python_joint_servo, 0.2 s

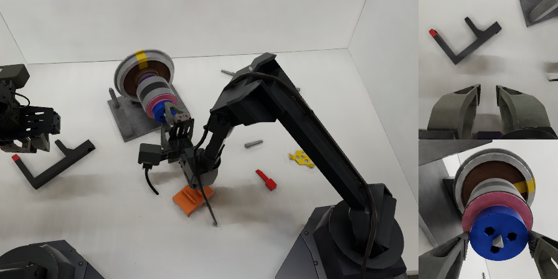R joints 54 48 31 37 -81 -81, 382 39 110, 95 31 -1, 10 -27 96, 62. L joints 1 -21 46 0 55 1, 259 295 205, 16 1 -99, -1 -100 -1, 21. Camera -119 -3 715, 56 -8 -83, -15 -99 -1
right.servo_j([0.948, 0.834, 0.540, 0.652, -1.412, -1.422])
right.gripper.move(0.062)
left.servo_j([0.025, -0.362, 0.798, 0.000, 0.962, 0.014])
left.gripper.move(0.021)

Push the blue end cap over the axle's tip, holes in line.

right.servo_j([0.946, 0.834, 0.531, 0.650, -1.404, -1.425])
right.gripper.move(0.025)
left.gripper.move(0.022)
